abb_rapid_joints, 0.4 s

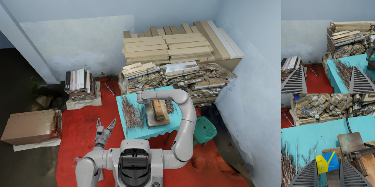R joints 53 -19 -126 -95 158 -7 -59, 592 -62 133, 41 -12 -91, 0 -99 13, 57. L joints 127 -1 -8 -164 -6 16 -5, 348 248 254, 94 -2 -33, -3 -100 -1, 119. Camera -130 -29 1353, 55 1 -83, 1 -100 0
T_ROB_R: MoveAbsJ [52.7,-19.5,-126.0,-94.7,157.7,-6.6,-58.5], vmax, fine, tool0;
T_ROB_R: g_MoveTo 57.2;
T_ROB_L: MoveAbsJ [127.1,-0.5,-8.2,-163.6,-5.7,15.9,-4.7], vmax, fine, tool0;
T_ROB_L: g_MoveTo 119.0;

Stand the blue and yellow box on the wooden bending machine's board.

T_ROB_R: MoveAbsJ [57.1,-24.0,-130.3,-111.9,158.8,6.6,-61.2], vmax, fine, tool0;
T_ROB_R: g_MoveTo 46.0;
